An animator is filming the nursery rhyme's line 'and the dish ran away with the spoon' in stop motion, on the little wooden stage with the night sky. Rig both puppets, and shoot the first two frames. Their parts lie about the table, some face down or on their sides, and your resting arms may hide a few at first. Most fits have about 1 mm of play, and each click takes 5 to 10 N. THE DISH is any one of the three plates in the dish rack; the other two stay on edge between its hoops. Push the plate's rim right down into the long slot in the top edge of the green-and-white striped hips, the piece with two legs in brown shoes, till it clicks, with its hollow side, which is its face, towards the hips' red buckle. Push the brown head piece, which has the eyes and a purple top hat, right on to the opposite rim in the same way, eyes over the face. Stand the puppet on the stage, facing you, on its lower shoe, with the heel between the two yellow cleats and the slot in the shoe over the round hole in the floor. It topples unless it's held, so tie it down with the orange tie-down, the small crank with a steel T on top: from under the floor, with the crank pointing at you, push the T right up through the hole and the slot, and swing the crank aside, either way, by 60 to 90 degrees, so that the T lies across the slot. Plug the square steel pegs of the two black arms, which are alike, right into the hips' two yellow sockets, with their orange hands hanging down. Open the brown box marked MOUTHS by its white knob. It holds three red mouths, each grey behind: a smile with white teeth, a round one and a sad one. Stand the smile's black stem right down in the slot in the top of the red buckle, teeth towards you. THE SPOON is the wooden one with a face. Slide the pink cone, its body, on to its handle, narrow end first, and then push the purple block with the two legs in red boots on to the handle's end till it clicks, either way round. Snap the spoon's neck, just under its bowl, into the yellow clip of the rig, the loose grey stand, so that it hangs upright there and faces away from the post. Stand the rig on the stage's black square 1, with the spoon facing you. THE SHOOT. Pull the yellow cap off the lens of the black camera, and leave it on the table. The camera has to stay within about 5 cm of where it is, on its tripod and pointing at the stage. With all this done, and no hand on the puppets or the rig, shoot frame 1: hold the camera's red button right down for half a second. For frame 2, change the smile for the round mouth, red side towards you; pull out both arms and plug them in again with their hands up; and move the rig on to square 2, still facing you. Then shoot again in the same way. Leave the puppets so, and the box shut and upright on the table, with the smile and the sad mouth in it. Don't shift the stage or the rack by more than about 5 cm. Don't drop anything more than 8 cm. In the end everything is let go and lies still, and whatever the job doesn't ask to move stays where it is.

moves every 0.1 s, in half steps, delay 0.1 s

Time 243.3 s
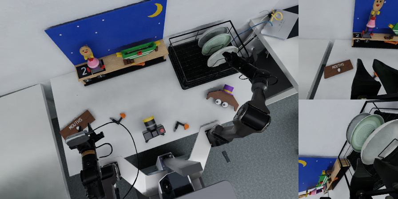C573 R595718377459551576557579478032 L426703279465545582592501538031

hold
R493508514501498498495
R486516527501498498495
R485518531
R486514533
R489506530
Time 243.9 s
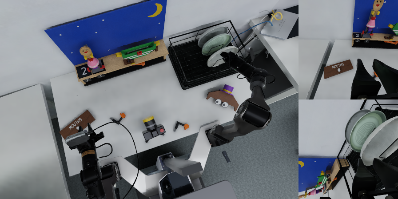C573 R593722380457551574557579478028 L426703279465545582592501538031

R492504529
R493502525
R495500521
R495498521
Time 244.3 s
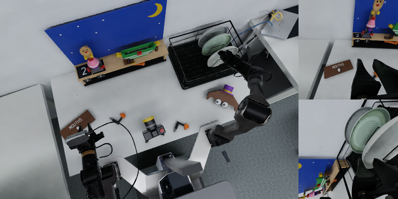C573 R591724383457551574557579478028 L426703279465545582592501538031

R495498521
R494500523
R495498520
R497496514
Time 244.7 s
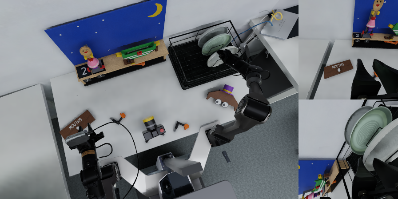C573 R590726385458552574557579478028 L426703279465545582592501538031

R499492510
R501492509
R501492509
R501492509
